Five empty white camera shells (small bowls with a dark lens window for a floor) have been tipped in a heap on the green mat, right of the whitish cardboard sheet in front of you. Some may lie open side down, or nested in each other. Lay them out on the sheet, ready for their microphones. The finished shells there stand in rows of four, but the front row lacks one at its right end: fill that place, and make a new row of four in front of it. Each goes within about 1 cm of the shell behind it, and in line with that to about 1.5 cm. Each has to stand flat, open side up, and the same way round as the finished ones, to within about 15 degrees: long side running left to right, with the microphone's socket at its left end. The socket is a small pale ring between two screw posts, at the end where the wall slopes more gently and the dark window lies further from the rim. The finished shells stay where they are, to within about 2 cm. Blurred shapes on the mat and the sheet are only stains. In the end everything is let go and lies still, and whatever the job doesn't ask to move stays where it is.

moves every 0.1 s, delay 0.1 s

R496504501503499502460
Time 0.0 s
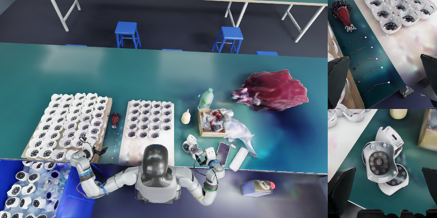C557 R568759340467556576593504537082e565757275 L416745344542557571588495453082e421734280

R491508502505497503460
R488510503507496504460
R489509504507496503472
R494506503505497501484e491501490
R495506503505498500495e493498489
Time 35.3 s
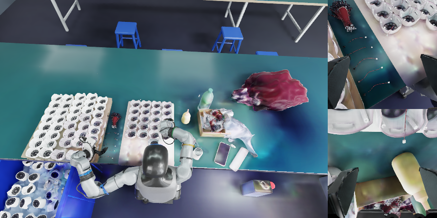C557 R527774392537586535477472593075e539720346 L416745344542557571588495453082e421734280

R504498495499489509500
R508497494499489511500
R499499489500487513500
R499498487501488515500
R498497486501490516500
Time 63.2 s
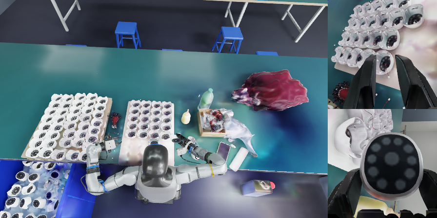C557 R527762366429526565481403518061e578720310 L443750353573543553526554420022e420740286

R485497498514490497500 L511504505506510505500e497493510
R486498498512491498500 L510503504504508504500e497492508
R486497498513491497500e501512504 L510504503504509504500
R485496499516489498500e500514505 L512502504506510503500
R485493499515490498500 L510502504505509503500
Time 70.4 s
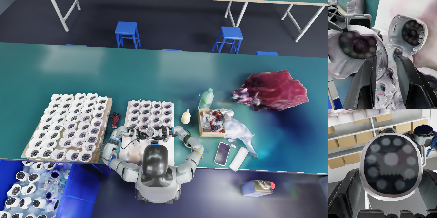C557 R487758366401502486513482402061e555741339 L481767365582557501445580475010e428747327

L500501500500500500491
hold
hold
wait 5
R500499500500500500515
R500499500500500500515
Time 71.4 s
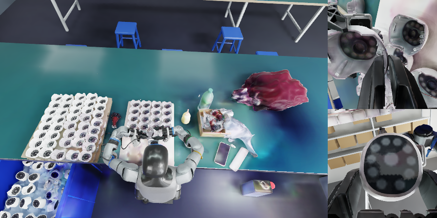C557 R487758366401502486513482402063e555741339 L481768365582557501445580475005e428747327

R500500500500500500510
hold
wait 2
R506500502
R512500502
R517500503
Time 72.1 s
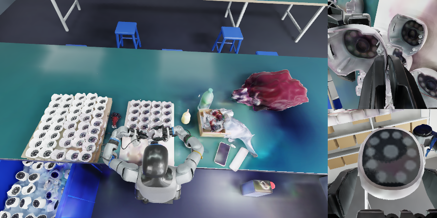C557 R489758366401502485514483402075e556741339 L481768365582558501444579475004e429747327

R514499503
R514499504
R515499504
R518499504
R519499504
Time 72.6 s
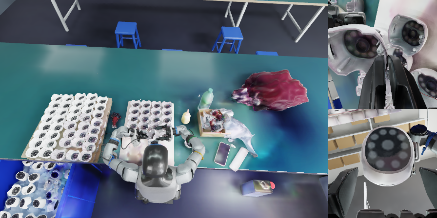C557 R495758367401502485515483403075e558740338 L481768365582557501445580475004e429747327

R517499503
R516502504495507497494 L497502500501501504497
R516505504490513493494 L493503499501502508497
R516508502486516491488 L490504498501503511497
R512511499483515491488 L490504498501504511497
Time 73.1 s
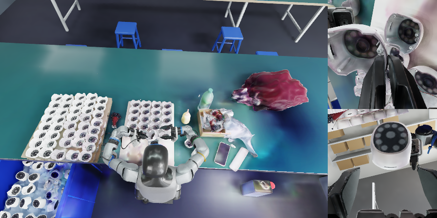C557 R502759369400509497501476403066e563737334 L479769365577563500439575476004e428746327

R506508498488510494488 L494503498501504507497
R507508499488510494488 L494503498501503507497
R511508501488513493488 L492503498502503509497
R510506501490511494488 L494502499502503507497
R509507500489511494488 L494502499501503507497
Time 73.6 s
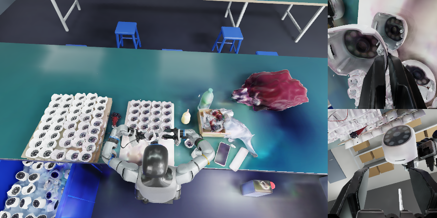C557 R507762369403521512480461410044e569732329 L476770364569572498429568481004e428743328

R510508501488512493488 L492503498501504508497
R516509502485516490488 L490504498502504510497
R515510500484516490488 L489504498502504511497e498485502
R516511500484516490490 L489504498502504512497e498483502
R515512499484516490495 L489507497501505512497
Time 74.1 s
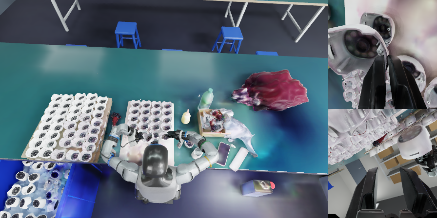C557 R512764370411537527457450425023e572726325 L472770364559581497420558487004e428740329

R517512500484517490500 L490509496500505512497
R517512499484517490500 L489507498502505512497
R511509498488511494500 L492504499501503508497
R511509499489511493500 L491504499502503508497e500489501
R514510499487513492500 L490504500502503510497e500487501
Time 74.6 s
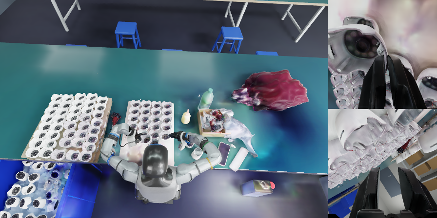C557 R517767371422552535438446443022e574722322 L469772363548587494412548492004e428737330

R517511499485516490500 L488507499502504512497
R518512498484517490500 L489509497501505512497
R512509498489512494500 L491506498501503508497
R513509498489512494500 L492504500502503508497
R515510499487514492500 L490504500502503510497e501490501
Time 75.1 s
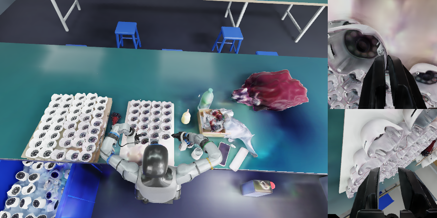C557 R522770371438568539421448467022e574719321 L465774362536593493407536497004e428733330

R512508499489511494500 L492504500502503508497e501488501
R513509498489511494500 L492505499501503508497
R515511498487513492500 L490508497500503510497
R511508498490511494500 L492505499501503508497
R511509498489511494500 L491504500502503509497
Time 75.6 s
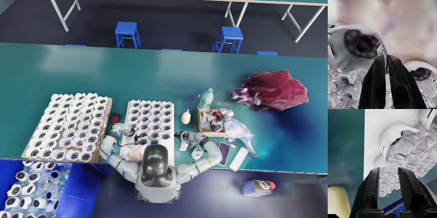C557 R527773372453580537412454489022e573718322 L462775361524597493403525502004e428730331

R514510498488513492500 L490504501502503510497
R511508499490511494500 L492503501502503508497
R512509498489512494500e499505504 L495505502501501505497e502493502
R515510498487514492500e498506506 L497507503501501503497e502495502
R510506499490510495500 L496507502501501503497
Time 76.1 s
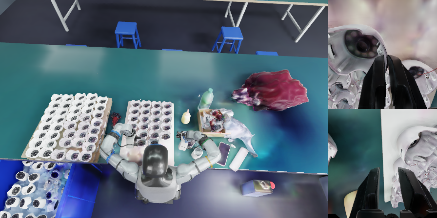C557 R531776372467589532407463508022e572719324 L460776362517598494402517506004e429729331

R511505500490511494500 L496510502
R513507500489513493500 L498509503
R510506499491511494500 L498507503
R512507499491511494500 L499506504
R512507499490511494500 L499507503
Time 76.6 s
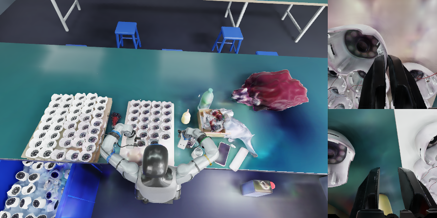C557 R536778372482596522407476527022e570720328 L459779362515599494401516506004e429730332

R512507499490511494500 L499507504
R512507499491511494500 L498506504
R512506499491511494500 L498506504501500502497
R511506499492511494500 L498506503
R510505499493510495500 L499505503
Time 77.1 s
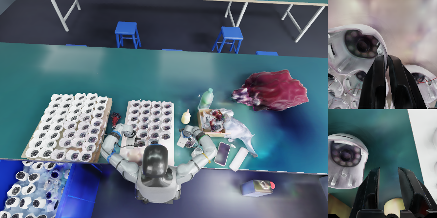C557 R539781373492599513410487542022e568721331 L459782362515599494401515506004e429731332

R509505499493508496500 L499505503
R508504499494507496500 L499504504
R508504499494507496500 L499504503
R507503499495507496500 L499504503
R506503499495506497500 L499504503
